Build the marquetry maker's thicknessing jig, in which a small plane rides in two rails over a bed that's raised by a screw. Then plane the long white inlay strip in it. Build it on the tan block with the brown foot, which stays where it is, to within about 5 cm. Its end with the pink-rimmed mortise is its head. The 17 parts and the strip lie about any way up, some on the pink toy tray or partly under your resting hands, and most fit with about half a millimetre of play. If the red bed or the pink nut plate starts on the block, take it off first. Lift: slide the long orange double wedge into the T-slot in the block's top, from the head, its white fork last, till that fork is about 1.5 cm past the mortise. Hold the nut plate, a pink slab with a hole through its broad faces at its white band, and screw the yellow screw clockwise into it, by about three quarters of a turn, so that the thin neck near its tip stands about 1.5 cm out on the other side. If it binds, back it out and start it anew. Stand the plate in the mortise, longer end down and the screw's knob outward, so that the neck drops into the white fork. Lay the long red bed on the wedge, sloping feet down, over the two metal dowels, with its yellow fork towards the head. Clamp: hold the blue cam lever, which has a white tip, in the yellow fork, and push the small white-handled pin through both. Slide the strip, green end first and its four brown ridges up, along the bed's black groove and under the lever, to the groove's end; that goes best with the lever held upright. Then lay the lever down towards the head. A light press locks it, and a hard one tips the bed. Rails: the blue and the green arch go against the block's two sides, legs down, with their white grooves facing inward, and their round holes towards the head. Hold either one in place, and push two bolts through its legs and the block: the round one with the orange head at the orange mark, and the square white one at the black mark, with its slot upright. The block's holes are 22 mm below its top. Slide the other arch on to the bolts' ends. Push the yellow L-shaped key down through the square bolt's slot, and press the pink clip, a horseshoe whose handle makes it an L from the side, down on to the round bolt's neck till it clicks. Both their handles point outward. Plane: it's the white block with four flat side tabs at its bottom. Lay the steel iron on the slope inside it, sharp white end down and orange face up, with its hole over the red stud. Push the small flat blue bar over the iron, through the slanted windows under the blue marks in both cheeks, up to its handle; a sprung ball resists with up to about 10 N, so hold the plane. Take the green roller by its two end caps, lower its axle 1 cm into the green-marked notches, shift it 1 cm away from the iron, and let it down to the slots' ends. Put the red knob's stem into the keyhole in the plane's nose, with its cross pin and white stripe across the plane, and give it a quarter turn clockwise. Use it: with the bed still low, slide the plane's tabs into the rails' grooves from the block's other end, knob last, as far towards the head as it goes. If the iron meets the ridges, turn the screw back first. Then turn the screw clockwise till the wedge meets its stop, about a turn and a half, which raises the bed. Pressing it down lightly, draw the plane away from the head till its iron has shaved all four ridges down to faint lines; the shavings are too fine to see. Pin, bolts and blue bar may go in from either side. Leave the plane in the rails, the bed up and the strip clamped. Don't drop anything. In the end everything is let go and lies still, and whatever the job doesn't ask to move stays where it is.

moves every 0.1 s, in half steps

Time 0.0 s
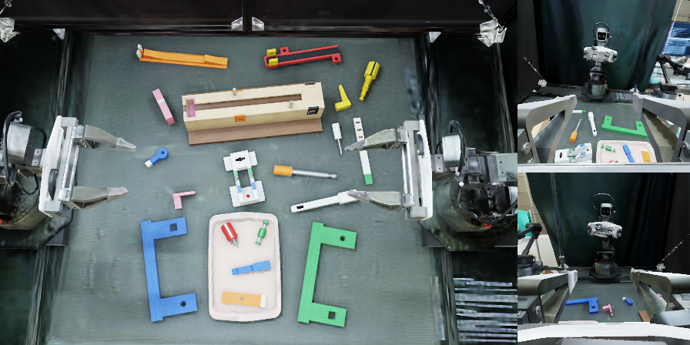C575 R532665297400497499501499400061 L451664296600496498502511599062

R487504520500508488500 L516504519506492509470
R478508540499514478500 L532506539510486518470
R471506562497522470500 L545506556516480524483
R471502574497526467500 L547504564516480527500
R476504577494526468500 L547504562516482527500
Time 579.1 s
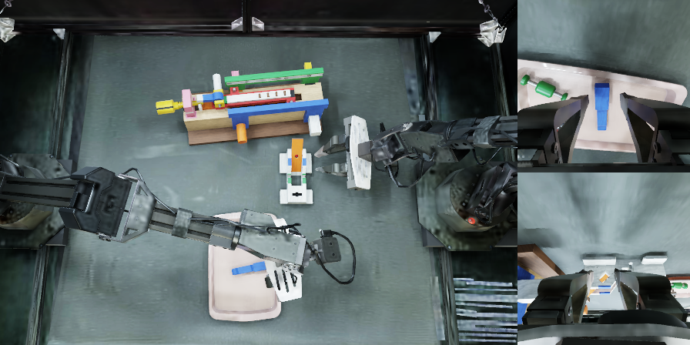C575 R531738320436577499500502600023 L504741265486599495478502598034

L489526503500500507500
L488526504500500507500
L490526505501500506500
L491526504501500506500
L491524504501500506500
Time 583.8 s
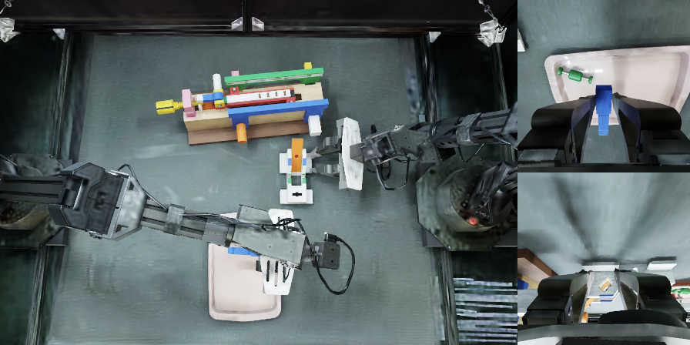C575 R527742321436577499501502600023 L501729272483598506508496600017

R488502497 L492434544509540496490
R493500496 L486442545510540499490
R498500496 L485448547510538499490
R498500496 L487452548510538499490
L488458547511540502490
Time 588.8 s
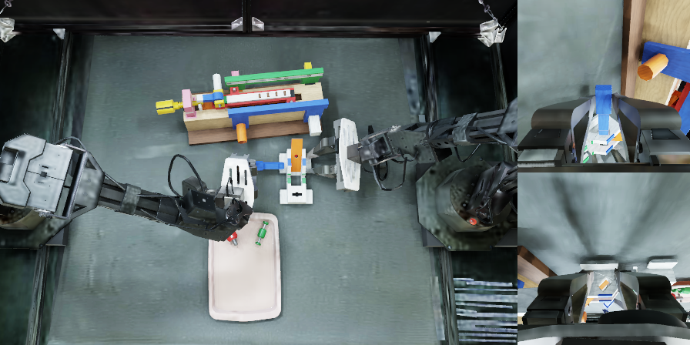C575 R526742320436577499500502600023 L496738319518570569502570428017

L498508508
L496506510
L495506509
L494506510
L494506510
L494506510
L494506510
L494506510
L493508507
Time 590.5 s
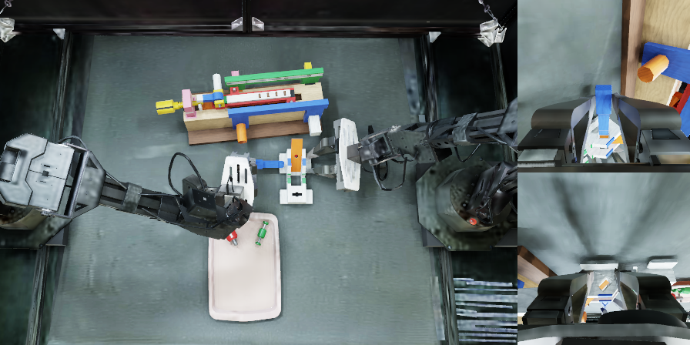C575 R526742320436577499500502600023 L496739320518570569501570429017

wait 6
L503500499
L506498501502498501490
L511498502
L514498499
L512496500
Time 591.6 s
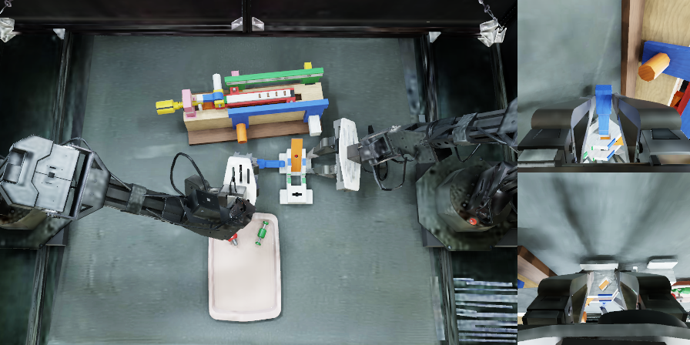C575 R526742320436577499500502600023 L497740321516569570500571430017

L508496498
L506496499
L504498498
L504498498
hold
L503498499
L503498499
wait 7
L504498500
L507498500
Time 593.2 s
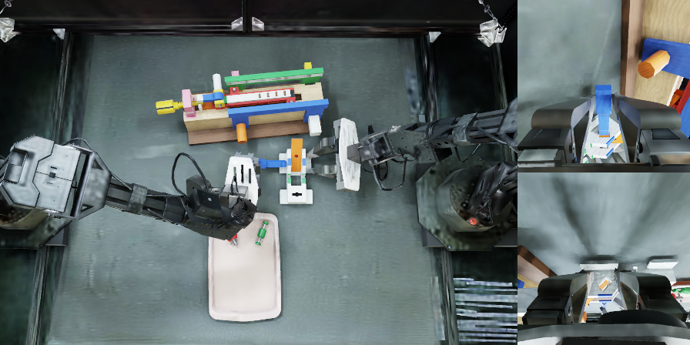C575 R526742320436577499500502600023 L498739320516570570501571429017

L507500500
L507502500
L507502500
L506502501
L507500500
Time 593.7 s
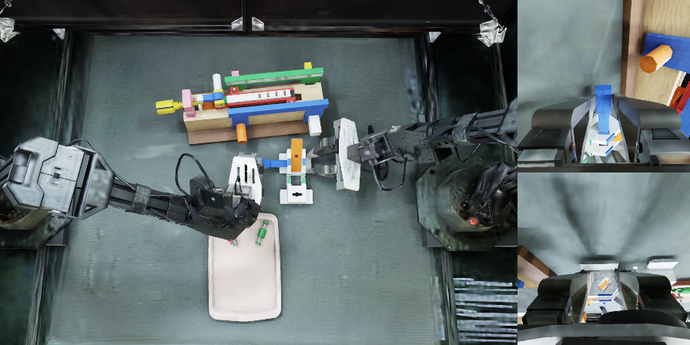C575 R526742321436577499500502600023 L500739321517570570502571429017

L507500500
L506500499
hold
hold
hold
hold
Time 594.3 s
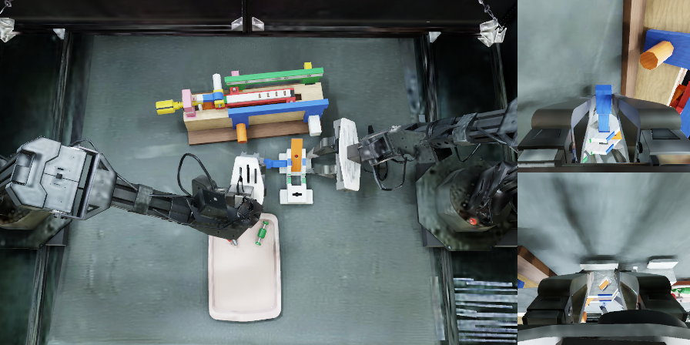C575 R526742321436577499500502600023 L500739321516570570502571429017

L504500500
L510500499
L514498499
L516498501500498500490
L516500501
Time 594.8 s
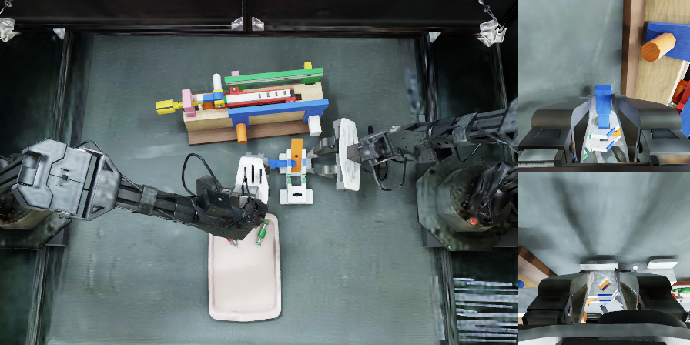C575 R526742321436577499500502600023 L503739320516570570502571429017

L517500499
L516500501
L514498499
L512498500
L510498499
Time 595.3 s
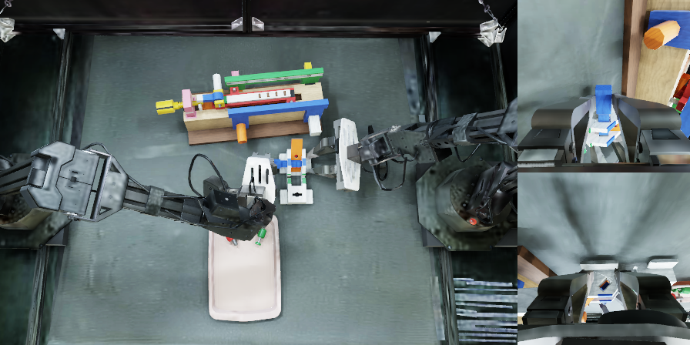C575 R526742321436577499500502600023 L506739320516570570502571429017

L509498501
L508498498
L510498499
L509498501
L510498499
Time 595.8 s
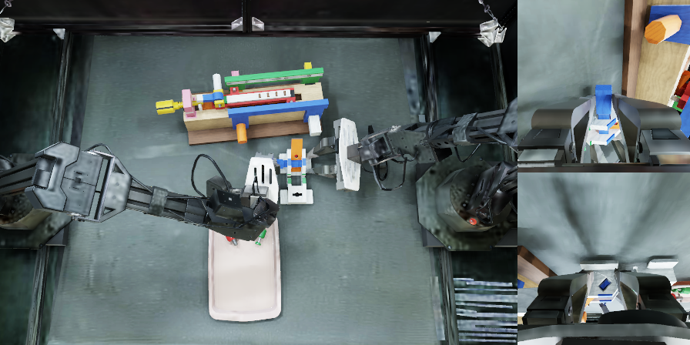C575 R526742321436577499500502600023 L507739320515570570502571429017

L512498500
L512498500
L512498500
L512500500
L513498498
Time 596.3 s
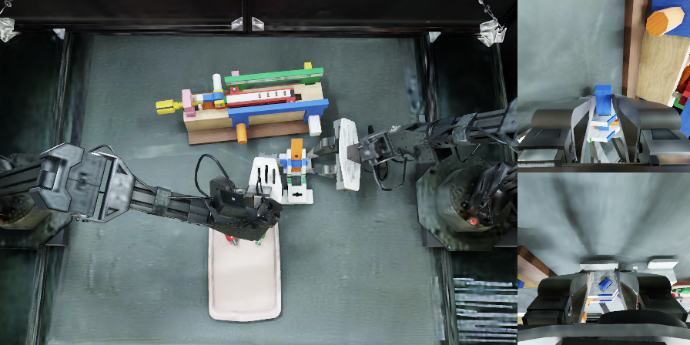C575 R526742321436577499500502600023 L509739320515570570502571429017

L512498500
L509498501
L508498498
L507498500
L507500500
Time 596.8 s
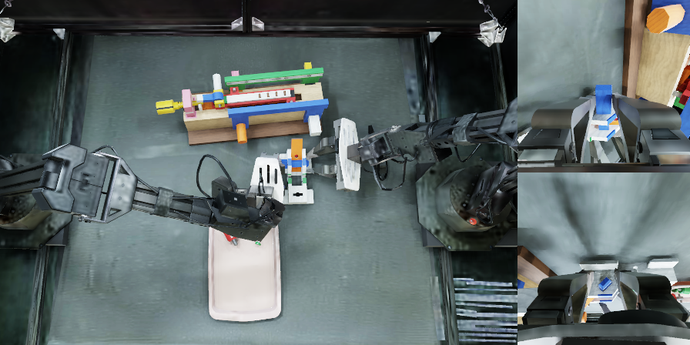C575 R526742321436577499500502600023 L510739320514570570502571429017

L509498501
L507498500
L507498500
L507498500
L507498500
L507498500
L507498500
L507498500
L507498500
L507498500
L507498500
L507498500
L507498500
L507498500
L503498499498502499516
L500500500500500500516
R512486500 L497486486500500500513
R529476502 L493470470
R536466506504502500538 L492458453498494496500
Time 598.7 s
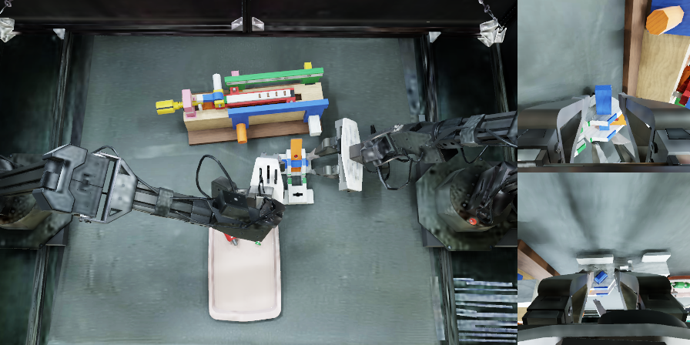C575 R527739319435576497499502600029 L509739320513570570502571429031

R541470509506504499538 L495446436493492489500
R540470511508510498525 L497450437488484478500
R538470511512512500506 L498458442482476472500
R535466524515520502500 L495466450480472471500
R533462534515528502500 L494470452480472471500
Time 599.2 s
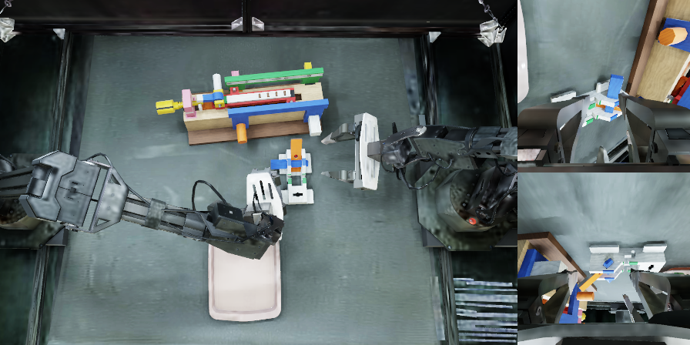C575 R534730322434574509508495600060 L508734309513575565523562425031

R529458548514536504500 L494472452479472473500
R526458556514540504500 L493474451479472473500
R525456562511542505500 L493474451477470472500
R525456567509546505500 L492476453476468474500
R525452570507548507500 L491480454477468476500
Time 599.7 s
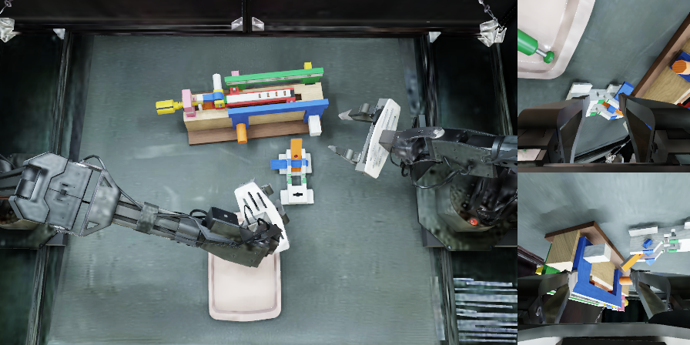C575 R539720334437570535538488592060 L507733302513581557550544426031

R521448569506546509500 L489482453479468477500
R520446566505546508500 L492480453479468477500
R521446565502548508500 L490482452479468477500
R523448561498548508500 L489482453476468478500
R525450555498548508500 L489486453476468478500
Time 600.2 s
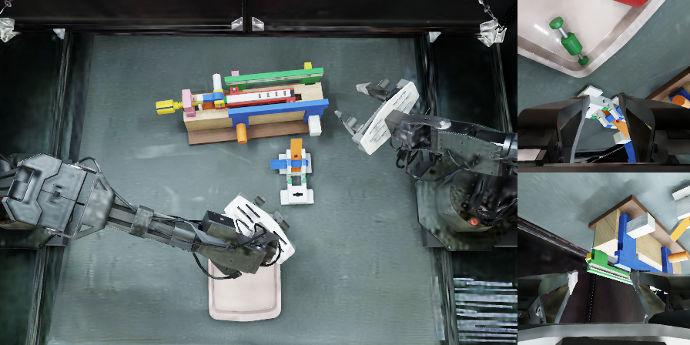C575 R543709347449565555568491573060 L505733294513587548573524437031

R527452552496548507500 L486492454477466481500
R529454548493548507500 L483496452477466484500
R526454542490546508500 L484498450477464484500
R526456537490546508500 L484498450476464485500
R525458532489546507500 L484498453478468486500
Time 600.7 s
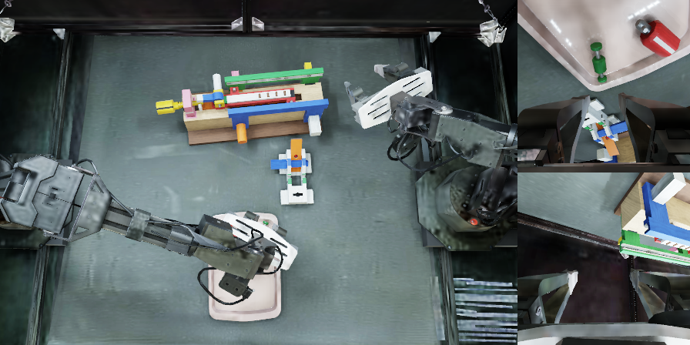C575 R548700355465567566588500547060 L503735287512592538590506457031

R523462528486546508500 L485498456480472487500
R520466522481546507500 L488494467486484492500
R516468517480544506500 L489490477493492496500
R508472510476544504500 L492486483
R501474506474542505500 L492486486
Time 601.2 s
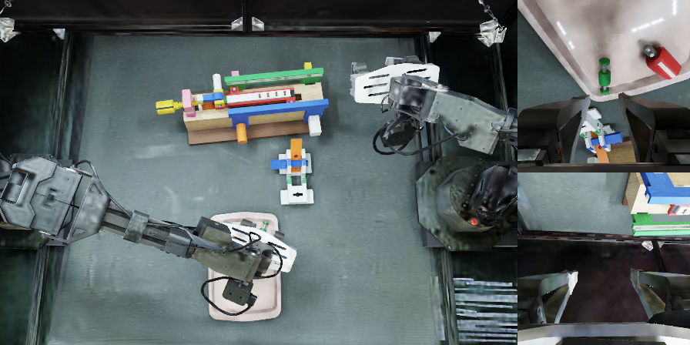C575 R551693357482575563598510517060 L502737283512593534594501465031

R488480500471538505500 L492486486
R477482495470534507500 L492486486
R465488492470528507500 L492486486
R457490490472524507500 L492486486
R448496489475516506500 L495488490
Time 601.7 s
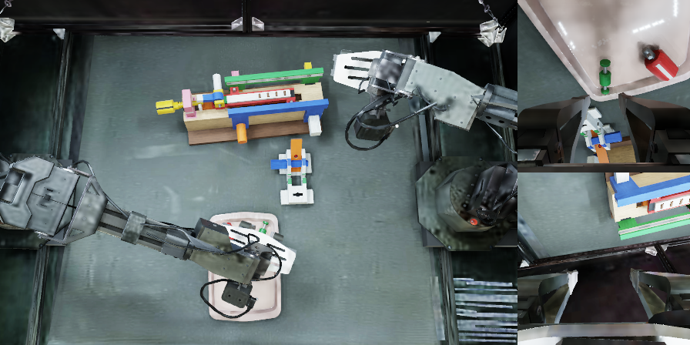C575 R543690355489587549599516494060 L502735282513593533594500465031

R442500490477510507500 L496494495
R449502492484506507500
R459502494488504504500
R465502495491502504500
R467502496492502505500
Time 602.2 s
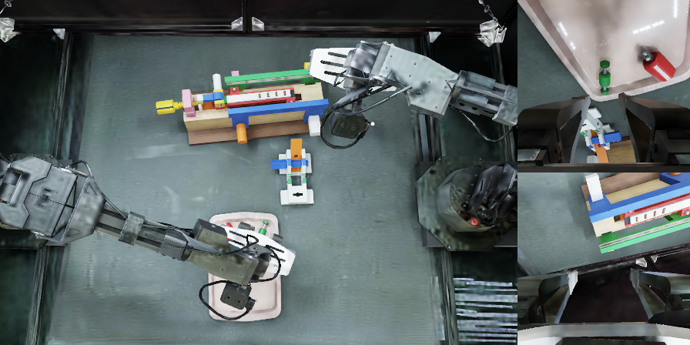C575 R533692353487591539598519489060 L502735282513594533594499466031

R470502496493500503500
R473502498495500504500
R478500498
R486498501
R488498500498500503500
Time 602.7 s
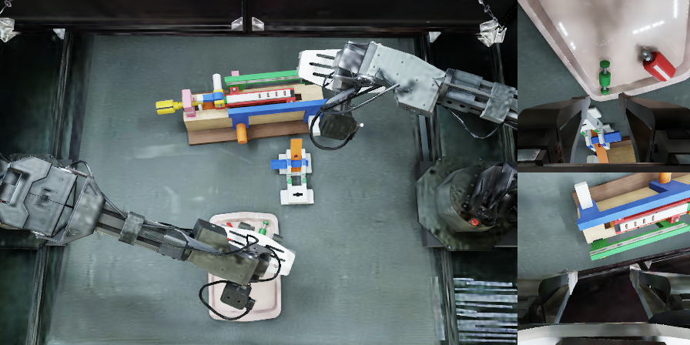C575 R529693352485592537597520490060 L502735282513594533594499466031

R486498501
R483498501496500502500
R481500500
R490498501
R494496501
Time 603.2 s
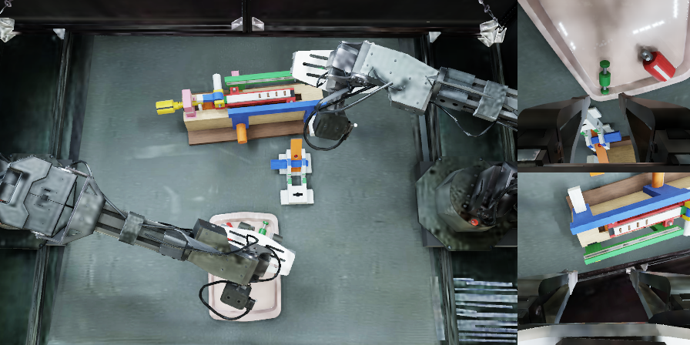C575 R526693351484592535597521490060 L502735282513594533594499466031

R499496502
R499494502
R499496502
R499496502
R501496503
R501496503
R501496503
R501496503
R501496503
R500496504
R501496503
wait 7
L501516503
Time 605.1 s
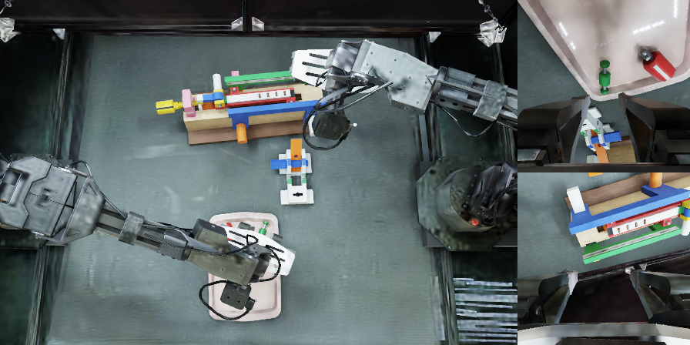C575 R525693351483592535597521490060 L502735282513594533594499466031

L501528506
L501536506
L500536507501502503500
L498536511
L497536512
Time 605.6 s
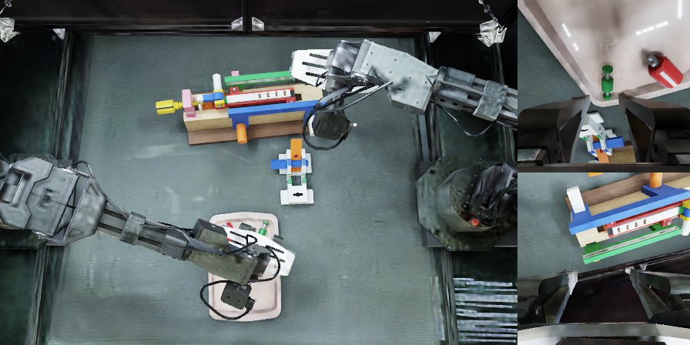C575 R525693351483592535597521490060 L502738281515594532594497465031

L497538512
L498538511
L496538510
L496536510
L495530509
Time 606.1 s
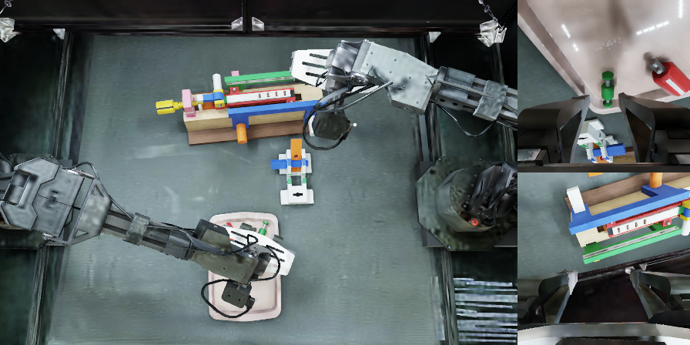C575 R525693351483592535597521490060 L502741282515594532593497464031

L496524510
L496520510
L495520509
L496520510
L495520509
L495520509
L495520509
L496518510
L496518510
L498514508
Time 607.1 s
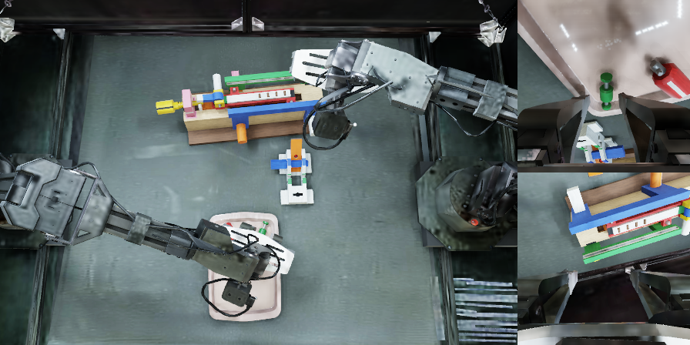C575 R525693351483592535597521490060 L502742282514594532593498464031

L497512505
L498512503
L498510503
L498508503
L498506503
L498508503
L498506503
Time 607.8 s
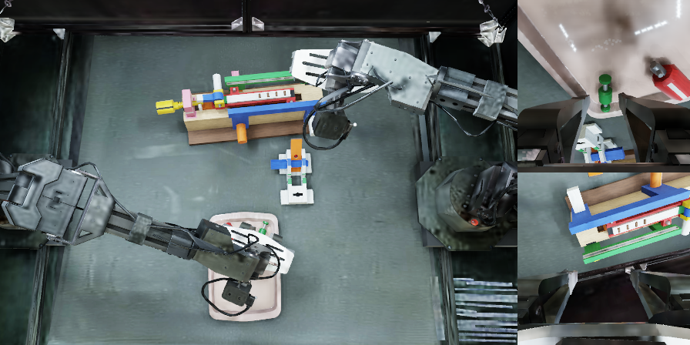C575 R525693351483592535597521490060 L502743283513594532593499465031

L498506503
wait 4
L500502500
L500504500
L501504498
hold
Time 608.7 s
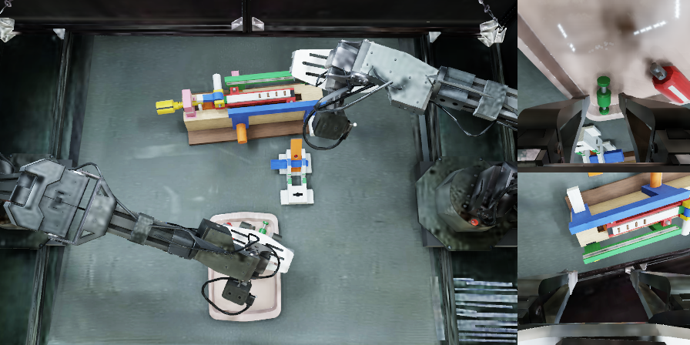C575 R525693351483592535597521490060 L502745283513594532594500465031

L501502498500500500468
L501500498500500500468
L501500498500500500482
L501498498500500500486
L501498498500500500486
L501498498500500500486
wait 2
L504498498
L504498498
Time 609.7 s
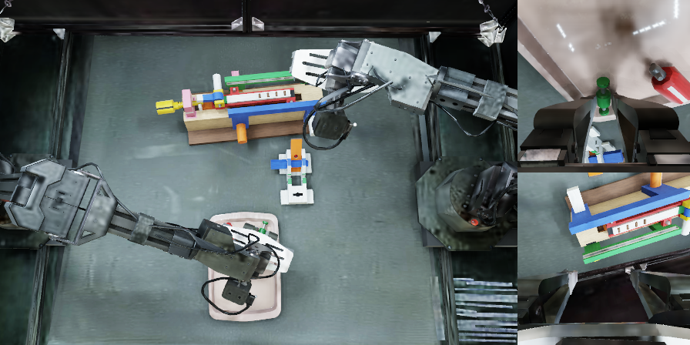C575 R525693351483592535597521490060 L502745283512594533594500465015

hold
L504498498
L504498498
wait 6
R483494485500494500500 L501476498
R467486473502488501500 L499454497
R454478453504480500500 L484454488495502504490
R446474439504476500500 L473454476491504506490
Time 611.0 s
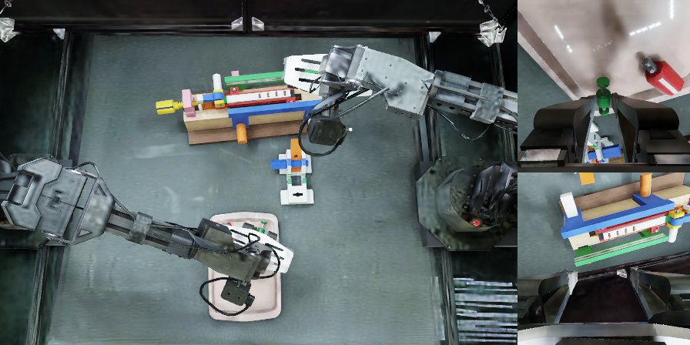C575 R520690347480592535597522497060 L500741283510594532594502465015

R449474438506478499500 L466462472490504508490
R453476436504478498500 L452464459486504510490
R455478432503478499500 L446460443479508511490
R454478429504476500500 L442456434477510511490
R471486452504484500500 L459468451484506507490
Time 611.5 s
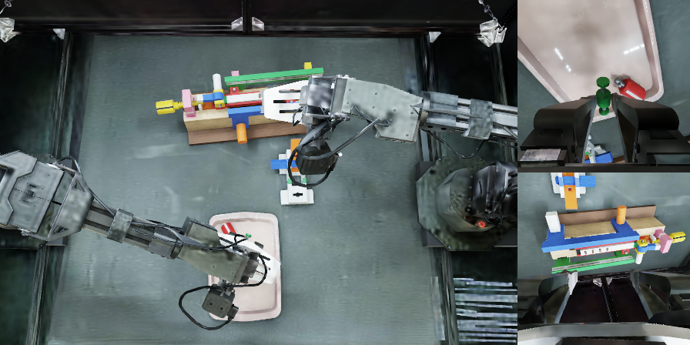C575 R510685333475591534597522513060 L492735274503598520592505462015

R472492450503484499500 L479454459486504496490
R469492443504482500500 L488436462484504488490
R463494430504478500500 L494418456480506483490
R472494443504482500500 L496436465485506486490
R472504443503482499500 L501436472487504483490
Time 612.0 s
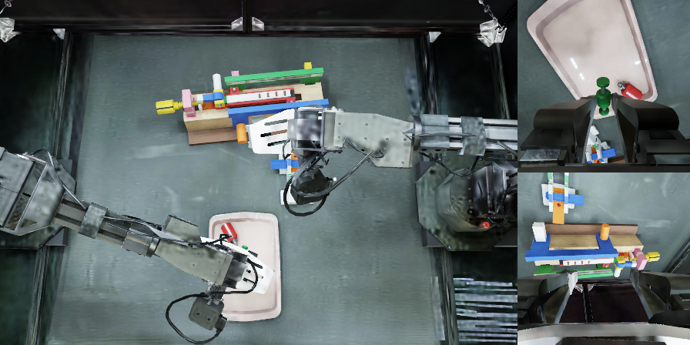C575 R504684321471590533594521526060 L491723267511599509592494460015

R470508439503480499500 L506430475489504479490
R464512429504476500500 L511414474488504474490
R473508445503482502500 L505440480490502482490
R476512452502484501500 L506440483491502480490
R474522451502484501500 L511432486490502478490
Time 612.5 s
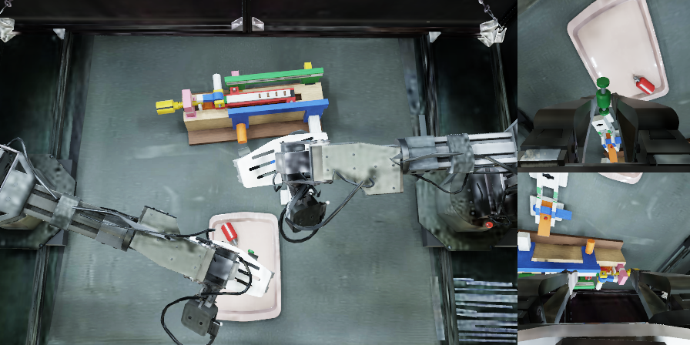C575 R498687310467590530590520538060 L494710264526597502589477460015

R471528444503480499500 L514416485489500472490
R475526445504480500500 L515412488490500470490
R481524455503486499500 L512412491491498469490
R487518471502490501500 L508432491491500476490
R493510484 L507438493492500479490
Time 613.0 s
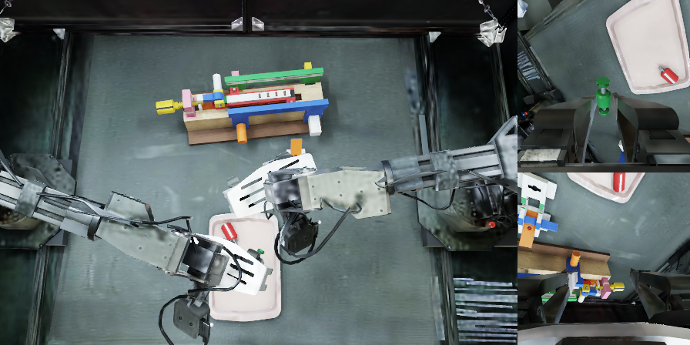C575 R493692301464589528586520547060 L499693263545589496582457463015

R497502493 L506438494492500479490
R501502494 L507432497493498477490
R503502495 L506430499493498477490
R503502495 L506430501493498477490
R503502495 L506428501492498474490
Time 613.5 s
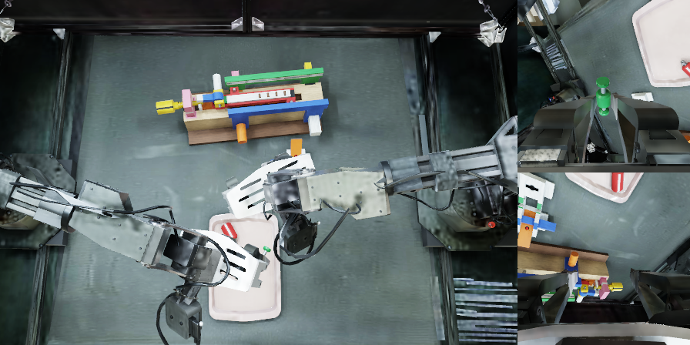C575 R493692301464589528586520548060 L501679263559580493574442466015

R503502495 L505428503492498474490
R503502495 L504428505492498474490
R502502497 L500434507493496477490
R502502497 L502434508493496477490
R502502497 L499438509495496478490
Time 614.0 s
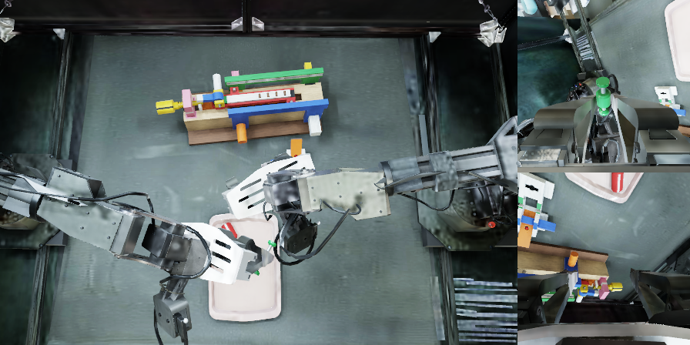C575 R493692301464589528586520548060 L502664264573568490563429469015

R502502497 L498438511495496478490
R502502497 L498436511495498478490
R504502498 L498438508493498477490
L497436512493498477490
L494436513494498475490
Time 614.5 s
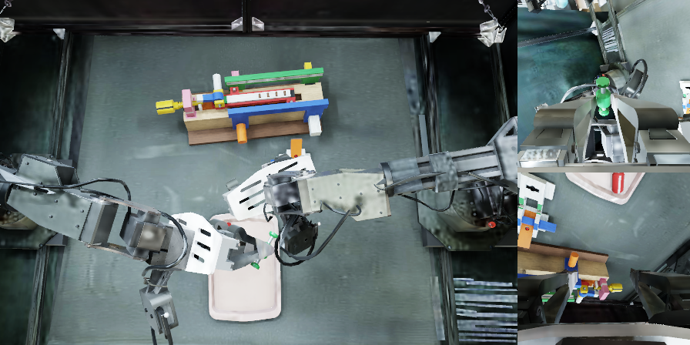C575 R493693300464589528585519548060 L502650266583554489550418472015

L493434515494498475490
L493436512493498477490
L493440512495498478490
L490442513495498478490
L492462509495498485490
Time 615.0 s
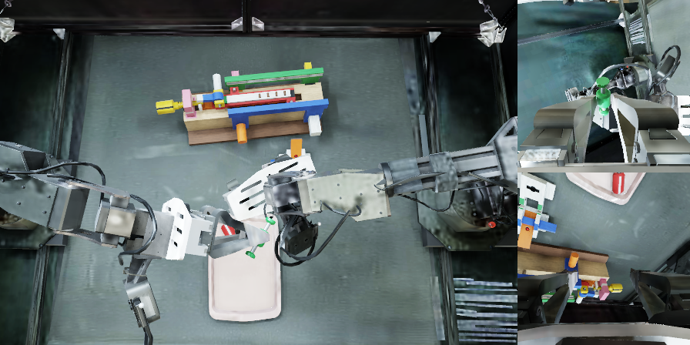C575 R493693300464589528585519548060 L501636268591539488535410475015

L493468507497498486490
L494470506497500486490
L492468505497500486490
L495480504496500491490
L498488503497500493490
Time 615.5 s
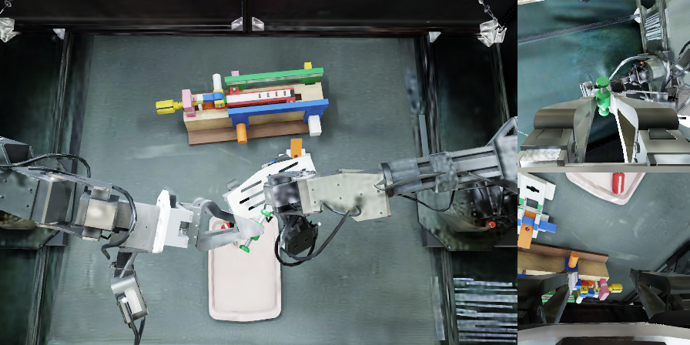C575 R493693300464589528585519548060 L499629269595530488526407476015

L498488503497500493490
L495488504497500493490
L495488504497500493490
L498490503496498495490
L498488503496498495490
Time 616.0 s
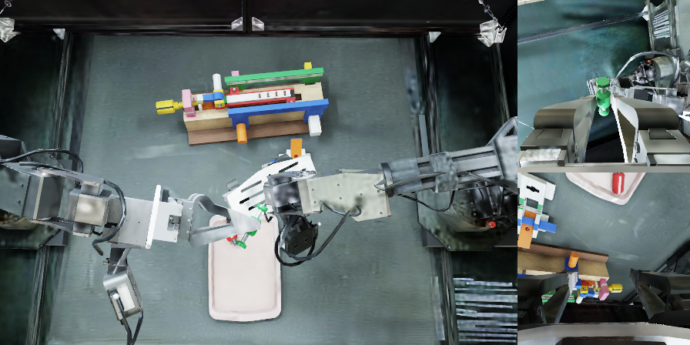C575 R493693300464589528585519548060 L498625270596525488522405477015

L497490501
L498494499
hold
hold
hold
L494482501496502491490
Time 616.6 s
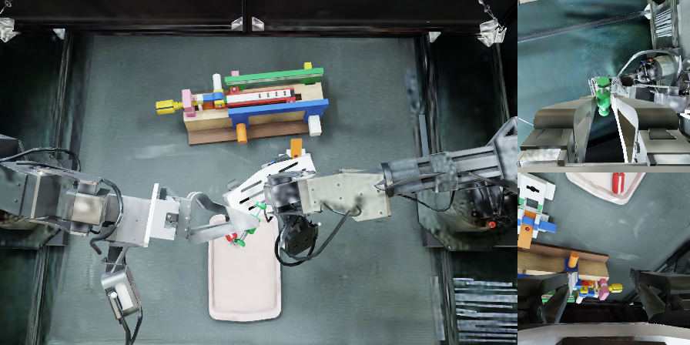C575 R493693300464589528585519548060 L498624270596524488520405477015

L486462503497502482490
L481450507498502477490
L481450507499502478490
L481454507499502478490
L480458506499502478490
